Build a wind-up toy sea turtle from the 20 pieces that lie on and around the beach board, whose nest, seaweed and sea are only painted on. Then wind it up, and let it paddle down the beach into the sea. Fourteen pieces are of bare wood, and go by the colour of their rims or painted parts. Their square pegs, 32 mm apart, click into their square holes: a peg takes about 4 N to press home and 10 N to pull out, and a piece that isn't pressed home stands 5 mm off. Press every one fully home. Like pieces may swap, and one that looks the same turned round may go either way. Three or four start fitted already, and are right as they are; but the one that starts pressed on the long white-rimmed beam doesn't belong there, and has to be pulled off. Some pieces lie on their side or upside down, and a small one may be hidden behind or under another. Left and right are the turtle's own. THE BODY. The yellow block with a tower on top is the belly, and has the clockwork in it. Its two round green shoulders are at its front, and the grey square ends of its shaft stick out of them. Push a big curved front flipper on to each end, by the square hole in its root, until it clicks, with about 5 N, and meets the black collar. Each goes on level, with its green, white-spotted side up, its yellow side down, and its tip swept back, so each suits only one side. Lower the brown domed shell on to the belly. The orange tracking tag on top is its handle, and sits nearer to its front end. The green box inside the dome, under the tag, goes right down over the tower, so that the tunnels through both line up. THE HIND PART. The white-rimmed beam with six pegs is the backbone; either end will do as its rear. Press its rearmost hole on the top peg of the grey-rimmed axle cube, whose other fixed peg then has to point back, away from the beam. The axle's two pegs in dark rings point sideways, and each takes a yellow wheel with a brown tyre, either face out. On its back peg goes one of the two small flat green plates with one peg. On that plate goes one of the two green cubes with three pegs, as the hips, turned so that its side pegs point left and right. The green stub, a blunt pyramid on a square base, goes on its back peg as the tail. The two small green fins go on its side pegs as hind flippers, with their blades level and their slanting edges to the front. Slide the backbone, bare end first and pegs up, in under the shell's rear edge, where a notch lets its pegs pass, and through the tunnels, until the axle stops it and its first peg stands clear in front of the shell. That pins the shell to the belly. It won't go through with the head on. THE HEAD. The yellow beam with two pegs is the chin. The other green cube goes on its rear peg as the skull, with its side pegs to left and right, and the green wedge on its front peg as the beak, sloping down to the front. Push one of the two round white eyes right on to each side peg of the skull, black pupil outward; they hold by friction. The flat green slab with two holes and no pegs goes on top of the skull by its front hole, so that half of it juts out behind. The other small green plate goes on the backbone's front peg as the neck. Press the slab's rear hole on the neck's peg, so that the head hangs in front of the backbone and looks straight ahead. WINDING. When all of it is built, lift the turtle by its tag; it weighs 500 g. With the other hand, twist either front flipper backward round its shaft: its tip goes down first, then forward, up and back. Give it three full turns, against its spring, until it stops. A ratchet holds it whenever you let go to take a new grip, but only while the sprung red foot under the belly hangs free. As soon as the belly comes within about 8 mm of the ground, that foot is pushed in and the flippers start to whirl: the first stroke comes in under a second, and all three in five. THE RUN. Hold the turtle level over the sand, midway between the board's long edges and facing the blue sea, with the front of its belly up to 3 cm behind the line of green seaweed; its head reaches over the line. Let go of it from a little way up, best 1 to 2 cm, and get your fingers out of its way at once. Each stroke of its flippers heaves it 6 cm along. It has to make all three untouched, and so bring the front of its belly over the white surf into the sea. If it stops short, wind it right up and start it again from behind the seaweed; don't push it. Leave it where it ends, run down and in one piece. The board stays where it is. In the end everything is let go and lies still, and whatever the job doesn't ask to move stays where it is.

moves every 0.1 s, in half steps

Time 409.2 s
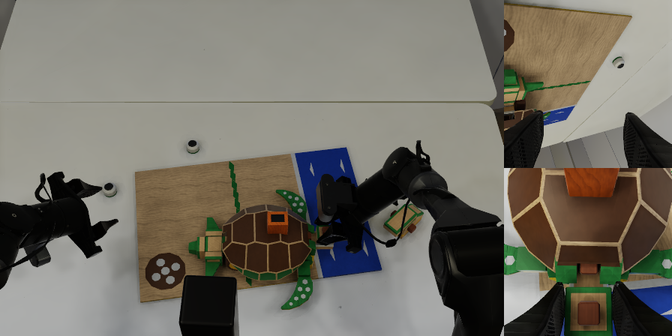C555 R533749390446584498497500600030 L440724389540569560453459578054

R508536492
R507542488494502496490
R507536484492500500490
R507528480490498503490
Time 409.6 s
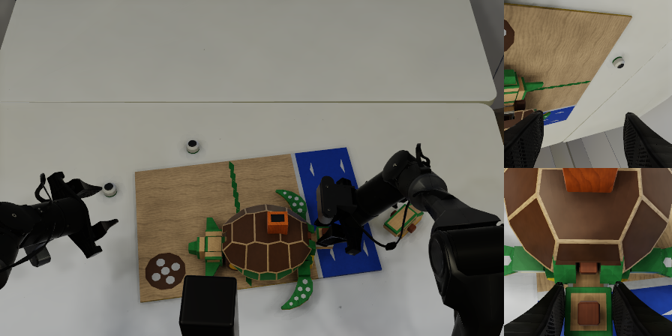C555 R533751390445584499498499600030 L440724389540569560453459578054

R507524490494500496490
R506518498499500486490
R504508498500500492490
R502500496498500502490
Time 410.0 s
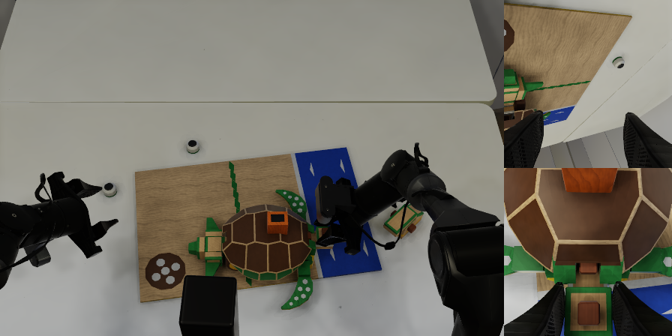C555 R533750390447584499498499600030 L440724389540569560453459578054

R502494498
R498490498500502504490
R500490500
R502492500
R504498498
R504504496500500500490
R504502496
R504502498
R504502498
R504502498
R504500498
R504500498
R504500498
R504502498
R504502498
R504500498
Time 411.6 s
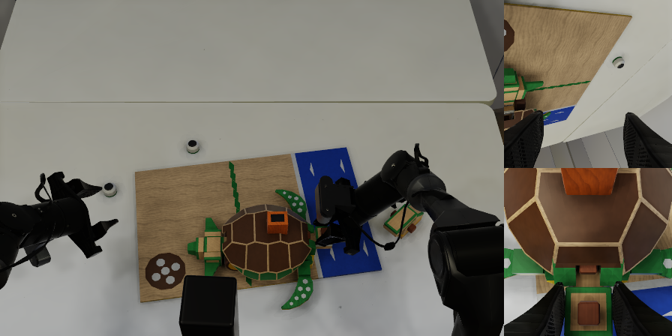C555 R533750390446584500498499600030 L440724389540569560453459578054

R504500498
R504500498
R504500498
R504500498500500500526
R504500498500500500526
R502500498500500500521
hold
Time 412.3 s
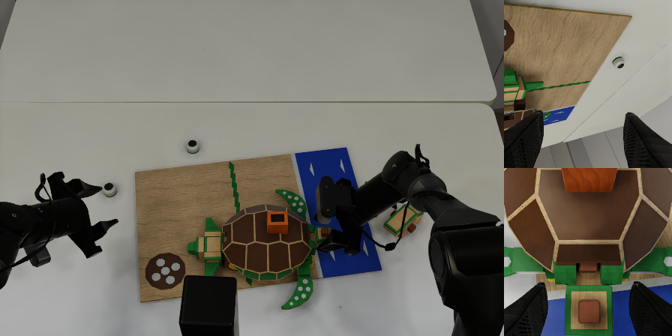C555 R533751390446584500498499600054 L440724389540569560453459578054

hold
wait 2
R506488500 L504502508500510508500
R510476499 L509504516501520516500
R516460499 L509504526501528524500
